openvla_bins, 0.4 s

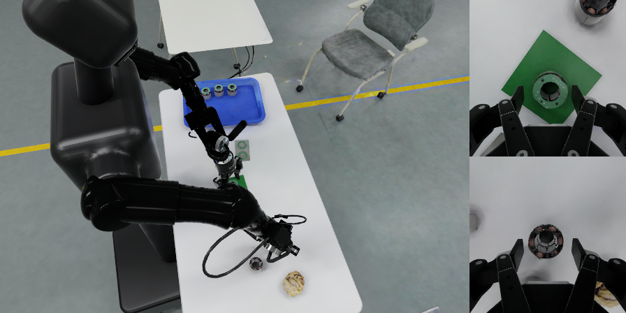R 158 291 1075, 19 26 95, 84 46 -30, 67. L -9 110 1238, 20 65 73, -62 66 -42, 67. Camera 1146, 0 -54 -84

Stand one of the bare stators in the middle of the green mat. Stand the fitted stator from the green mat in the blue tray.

128 128 129 128 129 128 154 128 128 128 129 128 128 155
